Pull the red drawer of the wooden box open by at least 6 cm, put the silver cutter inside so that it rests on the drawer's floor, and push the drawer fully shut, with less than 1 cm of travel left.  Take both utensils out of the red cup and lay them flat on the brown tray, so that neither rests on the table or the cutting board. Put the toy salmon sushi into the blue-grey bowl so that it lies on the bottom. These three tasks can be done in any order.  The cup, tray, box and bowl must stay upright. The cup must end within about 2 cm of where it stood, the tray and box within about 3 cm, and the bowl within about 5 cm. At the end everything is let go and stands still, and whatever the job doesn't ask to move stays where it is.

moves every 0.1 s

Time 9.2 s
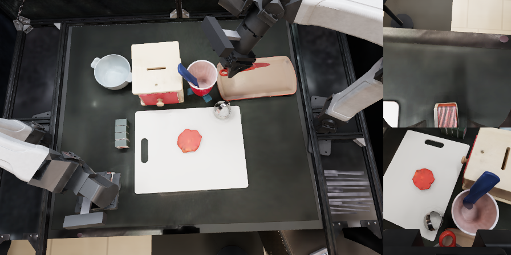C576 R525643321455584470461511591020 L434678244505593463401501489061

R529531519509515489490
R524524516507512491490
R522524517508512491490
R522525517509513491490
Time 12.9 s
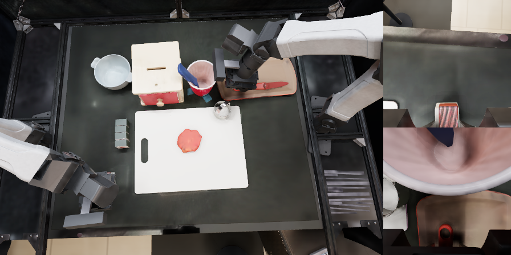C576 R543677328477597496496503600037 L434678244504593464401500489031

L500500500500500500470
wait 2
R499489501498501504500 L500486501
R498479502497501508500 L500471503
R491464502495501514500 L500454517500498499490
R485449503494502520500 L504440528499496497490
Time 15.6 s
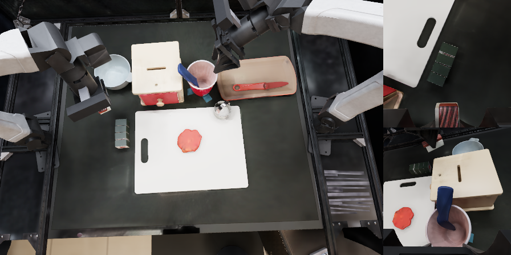C576 R514644330423561480493522597048 L431658307514593467411497454031

R479487501495498514500 L509492533501499495490
R480492500494498514500 L508493536501499496490
R478494499493497514500 L508493544501497496490
R482494499494497512500 L507493536501498496490
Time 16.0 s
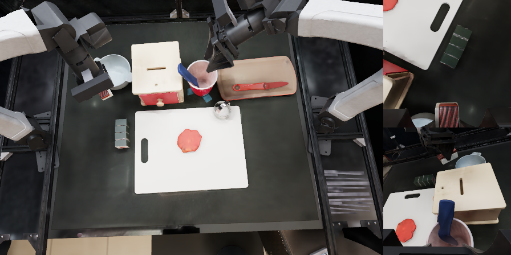C576 R508644329418552477490527596048 L431658319517593467414497449031

R480493500495497513506 L507496535501498496490
R480493499495498515506 L506499536501498496490
R478494498494498516500 L506503544501496496490
R482495498495498513500 L506501535502497496490
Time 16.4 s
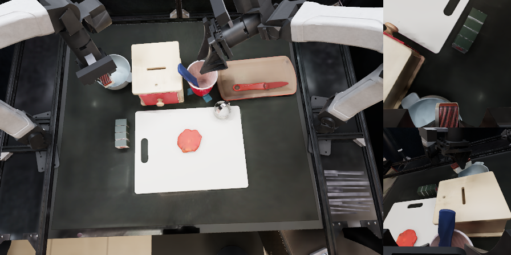C576 R503645329413542474487531594053 L430660329518593467417496444031

R476495496496497512500 L508511527502499496490
R472495494498498512500 L509518521503501496490
R471498493498498512500 L510525522504501496490
R474500491497498510500 L509526523505501495490
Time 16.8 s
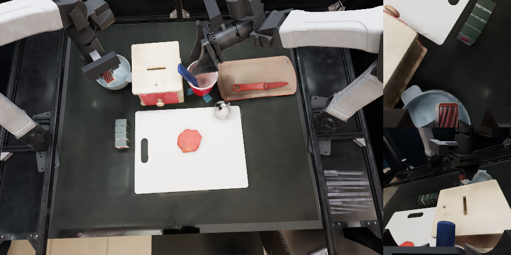C576 R497646328410533473484533593053 L430666333517592465418494444031

R482497495498498508500 L508519519505501495490
R486495498499499507500 L508516516505501495490
R489495498500499506500 L509514514505501495490
R489498496500499505500 L507515512505501496490
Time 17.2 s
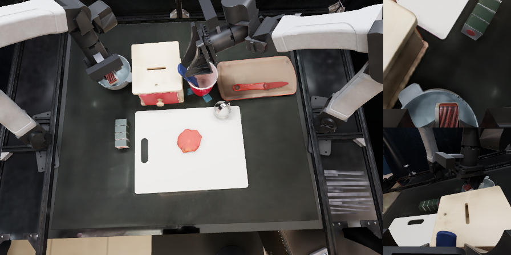C576 R493646327408528473483534593053 L430671334518592466418495444031

R491501495499499504500 L507515511505501496490
R492502496499499503500 L507513511505501496490
R493502498 L507512512505501496490
R493501498 L507512511505501497490
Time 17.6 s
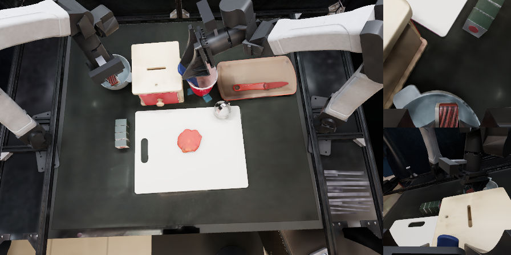C576 R491647326408526472481535592053 L430674334518592466418496444031

R493502498500500503500 L506512511504501497490
R494501498 L506509510504501497490
R496501499 L506506510504501497490
R497500499 L506504510505501497490
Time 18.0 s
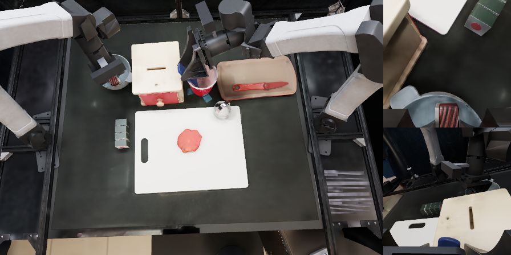C576 R490647325407524471481535592053 L431676335518592466418496444031

R497499500 L505503510504501497490
R498500500 L505503509504501497490
L505502509504501497490
L504502508504501498490
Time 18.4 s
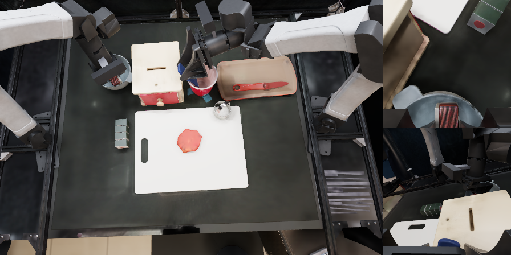C576 R489647325407523471480534592053 L431677336520593468417498444031

L502501506503500499490
L501501504
hold
hold
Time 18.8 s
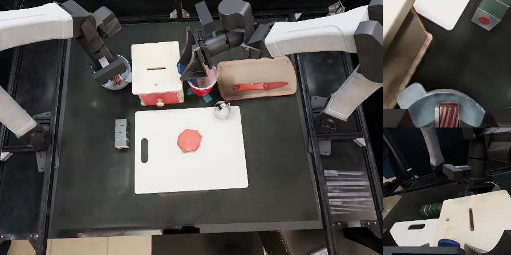C576 R489647325407523471480534592053 L432677337520593470417500444031

hold
hold
hold
R500500500500500499460 L499500499499500500514
R500500500500500499460 L499500499499500500514
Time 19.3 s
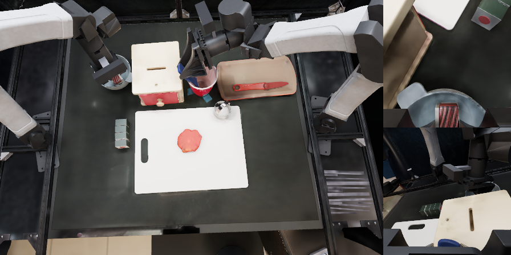C576 R489647325407523471480534592035 L432677337520593470417500444037

R500500500500500500460 L499500499499500500514
R500500500500500500471
R500500500500500499471
R500500500500500500471
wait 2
R500486500500500496490 L500488499501501500500
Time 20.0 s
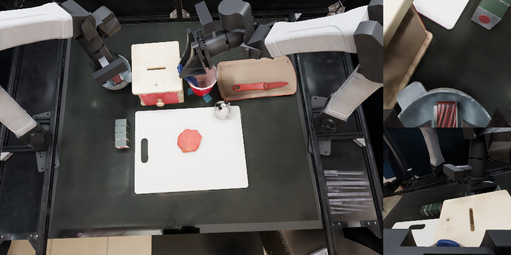C576 R489647325407524471480535592029 L432677338520593470417500444045

R500472501500500492490 L500476500504502500500
R499449501500500487490 L503456499508504499500
R500428500502500485490 L506437499512505498500
R514423501502499482490 L514425491517507497500
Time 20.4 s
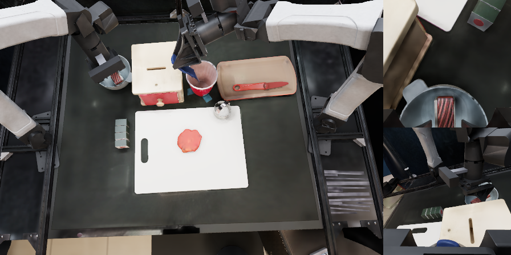C576 R485633327410533472485536592029 L432669338520595474416503446045

R530431502502499479490 L519425479519509498500
R547472503499499475490 L518442468518507501500
R555510504498499473490 L513458465516504503500
R560541509496499470490 L510468468515501504500
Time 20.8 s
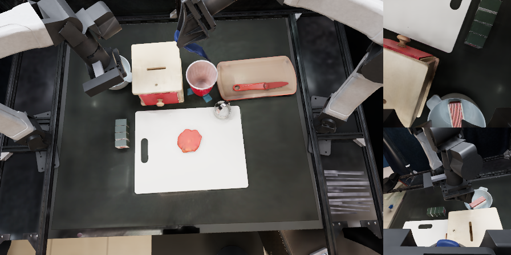C576 R493617329416547473488533594029 L441654328517598487409511460045

R547540506496499476490 L505475481512498502500
R541531507498498480490 L507475482513497501500
R537523507501497484490 L511473480514498499500
R539521511502497484490 L516470475516500498500
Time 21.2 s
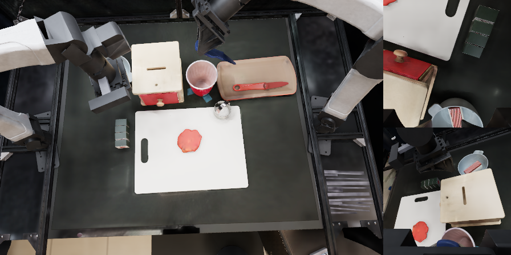C576 R505630332429564471496537593029 L444652320511599497407509464045

R531515511502498488490 L515471479513500497500
R531518511503498488490 L516472483514499496500
R532520510503498487490 L518475483514499497500
R536525511504498485490 L522478479515500497500
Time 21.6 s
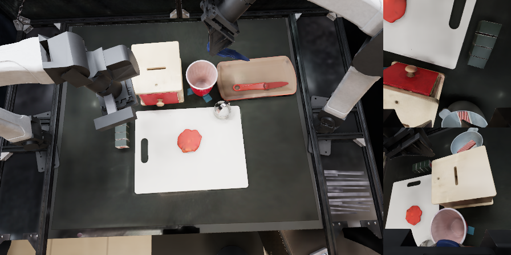C576 R513635335438574472499535594029 L451648313512599508405513471045

R531522510503499487490 L519483481512500498500
R533528509502500486490 L520493486511500500504
R535532507502500485490 L522498489512501500500
R539537508502500483490 L529500487513503500500
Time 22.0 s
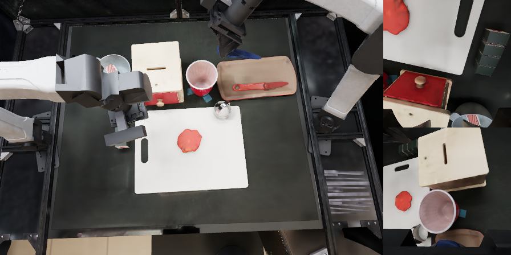C576 R521643338449582474503532595029 L457649308508598517403512478047

R532528507502500486490 L525497487511503498500
R530528508503500486490 L528501491510504496500
R531530508503500486490 L529505497511504495500
R535536508503501484490 L535511497513506495500
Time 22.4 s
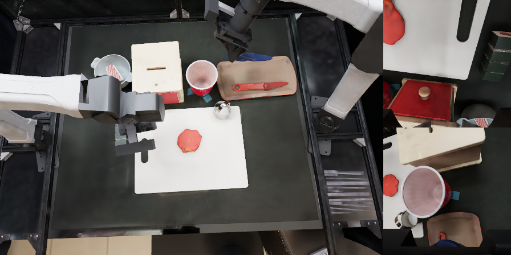C576 R530652339461589476508529595029 L462653306505597525402509484047

R529529509503501487490 L533508495510505495500
R524531510504501489490 L531511498508504493500
R520531511504500491490 L528512502506503491500
R518534511504501491490 L526514504505502491500
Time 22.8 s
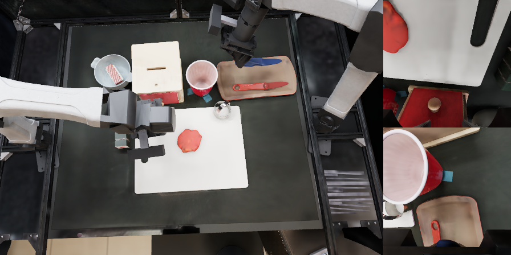C576 R538662339474594477512527596029 L468659306506595531401510489047

R515531512504501493490 L522518504504502493500
R509522513505501496490 L517514502504502495500
R504517512505500499490 L514510502503502494500
R501515512504500500490 L512506503503502494500
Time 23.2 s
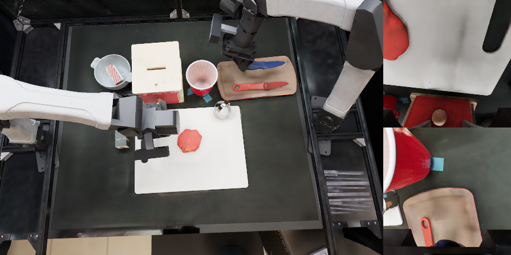C576 R541669341480596479514524596029 L471665306508594533401512491047

R500516510503501501490 L511506503502501495500
R501516508503501500490 L510504503502501495500
R501514507 L510504504502500495500
R501512508 L508505504502500496500
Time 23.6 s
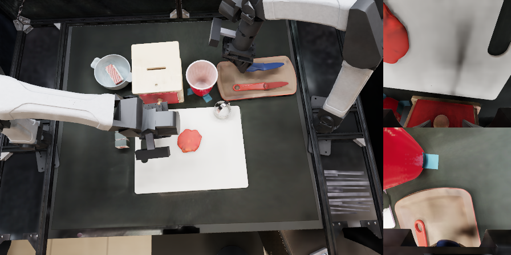C576 R542673341482596480514523596029 L472667307510594534401514492047

R499512508 L508505504502500496500
R500512507502501501490 L508505504502500496500
R500510507 L507503504502500497500
R500507506 L506501503502500497500
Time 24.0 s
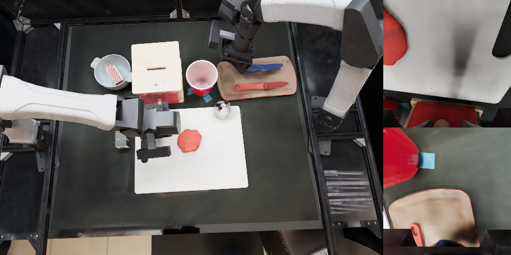C576 R542675342482596481514522596029 L472669308511593534401514492047

R500504506 L506499503502500497500
R500503505 L506498502502500497500
R500503505 L505498502502500497500
R500503505 L505498502502500497500
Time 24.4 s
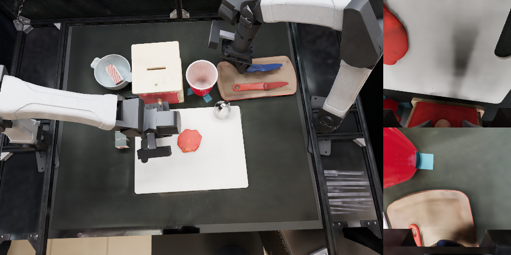C576 R542676342482597481514521597029 L473669308512593535402515492047

R500502504 L504499501
R500502503 L503499501
L502499500
hold
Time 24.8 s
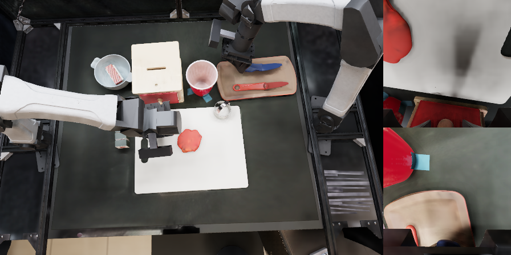C576 R542676343481596482515521597029 L474669308513592536402517492047

hold
hold
hold
R501500499499500500518 L499500499500500501460
R501500499499500500518 L499500499500500501460
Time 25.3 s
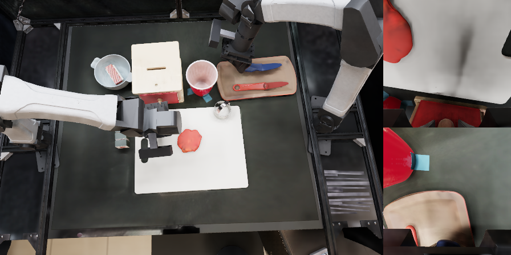C576 R542676343480596482515521597037 L474668309514592536402518492028

R501500499500500500517 L500500499500500500465
L499500499499500501479
L499500499499500501479
L498500499499500501479
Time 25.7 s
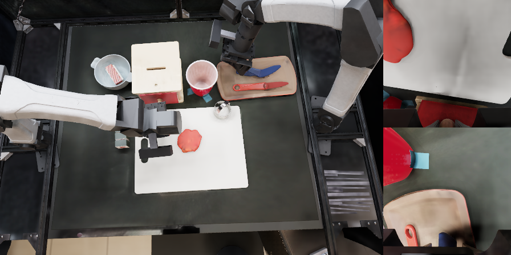C576 R542677343481596482515521597047 L474668309514592536402518492022

R499498500
R499498500
R498484502501495502500 L499500490
R497469504501490504500 L499500481
R492459494502485507500 L499500474
R487452484502482510500 L500500467
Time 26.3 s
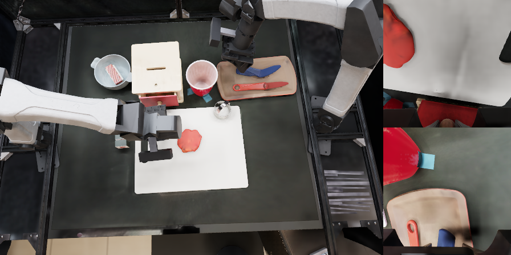C576 R542673344481596482507520598047 L474668305514592536402518493022

R488456477501483510500 L500500469
R484460466500482511500 L500500470
R480466461500481512500 L500500470
R482472464500483512500 L500500473
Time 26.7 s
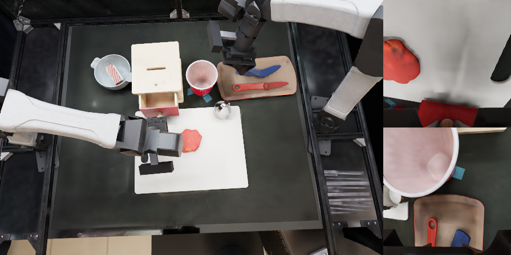C576 R537664336475595480488518598047 L475668296514592537402518492021

R484476459500482512500 L500500470
R485480457499480513500 L500500468
R488484468499485511500 L500500475
R485483471500483513500 L500500478
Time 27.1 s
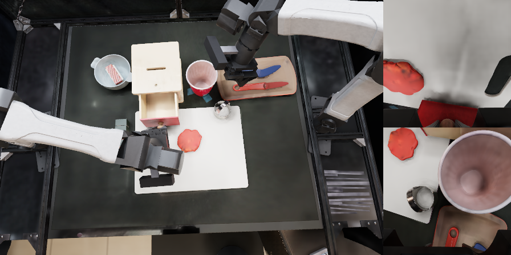C576 R535660324472592474469517593047 L475668289514592537402518492021

R483484474502481515500 L500500481
R487486480502485513500 L500500485
R486485478502484514500 L500500488
R485485479501484514500 L500500492
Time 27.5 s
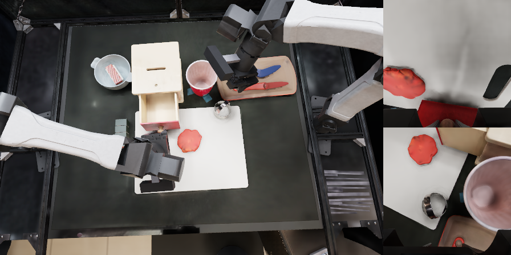C576 R532659319468590470454513588047 L476668286514592537402518492021

R486485479501484514500 L500500494
R488486483501488511500 L500500494
R489487485501490511495 L500500494
R491488487501491510495 L499500495
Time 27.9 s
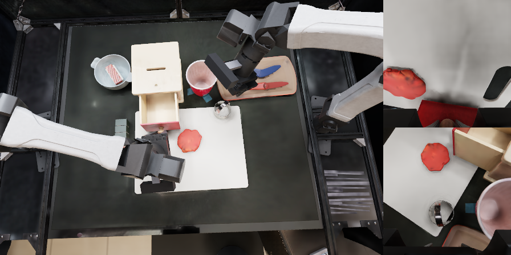C576 R530658315466588467444509582041 L476668285513592537402518492021

R491488486501491509500 L499500496
R491487486500490509500 L499500498
R491487486500491509500
R492487486500491510500
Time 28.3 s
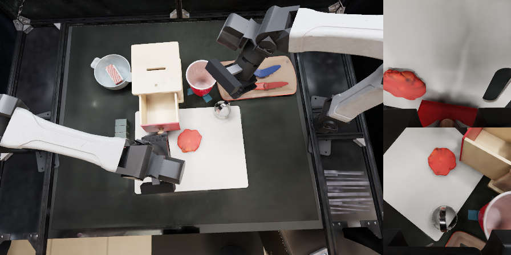C576 R529657312465587465438506578040 L476668285513592537402518492021

R493487488500492509500
R494488490500494507500
R494489493500496506500
R495489494500497506500
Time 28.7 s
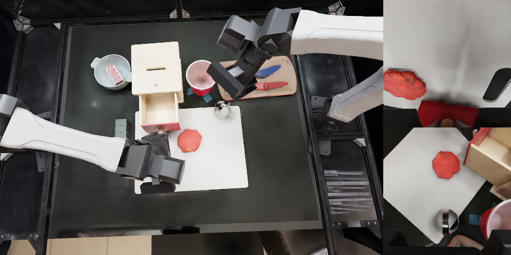C576 R528657311464586464434504575040 L476668285513592537402518492021

R495489494500498505500
R496489494500498505500
R497491495500498504500
R498494497499499503500
